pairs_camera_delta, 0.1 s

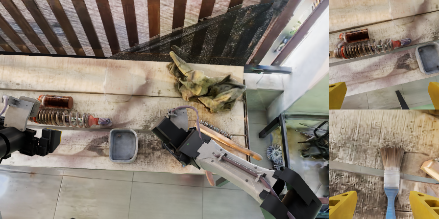R 44 84 868, -4 -12 99, 99 -11 3, 61. L -336 52 676, 16 -19 97, 97 23 -12, 94. Camera 904, -2 -38 -92

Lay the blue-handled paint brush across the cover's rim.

R: position x=+7 y=+2 z=+13 rotation rx=-0.7 ry=+1.7 rz=+1.4 grip=+1 | L: position x=+0 y=+0 z=+0 rotation rx=+0.0 ry=+0.0 rz=+0.1
